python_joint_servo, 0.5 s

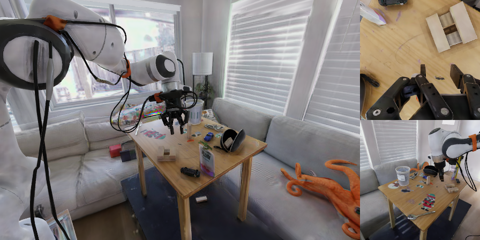R joints -38 11 49 -103 -24 97 -4, 547 0 84, -16 -31 -94, -42 88 -22, 45. Camera 124 -454 402, 64 66 -39, 71 -71 -2
arm.servo_j([-0.660, 0.191, 0.860, -1.806, -0.426, 1.685, -0.076])
arm.gripper.move(0.045)

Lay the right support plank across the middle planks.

arm.servo_j([-0.725, -0.078, 0.835, -2.074, -0.245, 2.121, 0.131])
